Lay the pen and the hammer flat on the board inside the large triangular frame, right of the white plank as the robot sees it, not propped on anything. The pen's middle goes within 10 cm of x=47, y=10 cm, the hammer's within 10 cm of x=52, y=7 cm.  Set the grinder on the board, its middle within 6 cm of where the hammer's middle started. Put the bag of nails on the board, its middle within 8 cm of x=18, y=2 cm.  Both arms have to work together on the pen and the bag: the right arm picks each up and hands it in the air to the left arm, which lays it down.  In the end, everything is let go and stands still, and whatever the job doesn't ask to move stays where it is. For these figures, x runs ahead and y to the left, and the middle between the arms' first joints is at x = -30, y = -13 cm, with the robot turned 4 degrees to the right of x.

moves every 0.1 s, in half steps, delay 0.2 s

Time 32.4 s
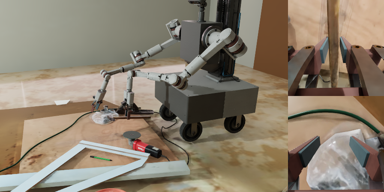C521 R402722756460591509539508592061e498631806 L475705685491599494447500585023e553621639

hold
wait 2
L495502490e499498491
L486502457500508500490e497492467
L475498412500516500490e497486433
L462492371501518503490e497474403
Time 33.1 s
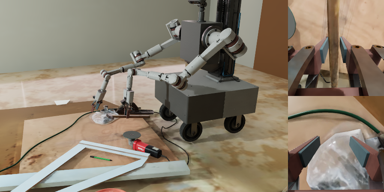C521 R402722756460591509539508592061e498631806 L474703682490599493448501586023e553620635

L455482343501520504490e500462383
L454466322500522506490e505452374
L454450315501522509490e513442371
L458440317500520511490e520436375
L466434330500520511490e525436390
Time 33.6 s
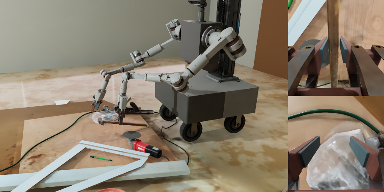C521 R402722756460591509539508592061e498631806 L464698646486599497467498594023e553611609

L474434354500516511490e527442408
L481444389498510510490e525454430
L490464433498506506490e515470459
L497486473e506488483
L499496496
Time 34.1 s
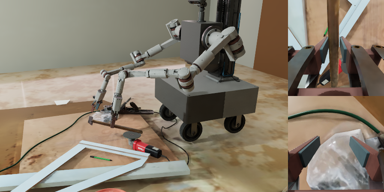C521 R402722756460591509539508592061e498631806 L457684610478597500482495598023e559598585

hold
hold
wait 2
L489512490501502504490e503504499
L468540461500508511490e506514500
L451570425496516518490e508522503
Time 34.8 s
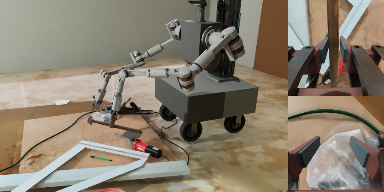C521 R402722756460591509539508592061e498631806 L457683608476597501483495598023e560597584

L449584401491518520490e509526503
L464576400489516519490e509524503
L481550429491510514490e508518501
L496522471496502505490e504508501
L500504494
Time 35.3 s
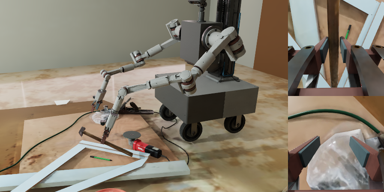C521 R402722756460591509539508592061e498631806 L446700587461592499498500600023e562602584

hold
hold
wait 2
L500512500
L500524500
L499530502
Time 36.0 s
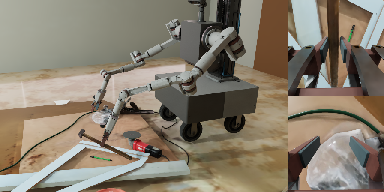C521 R402722756460591509539508592061e498631806 L445702585460591499498501600023e562604585

L499528502e507540522
L497526501499500502490e511546523
L495528507502500505490
L495528502501500504490
L494530500501500504490
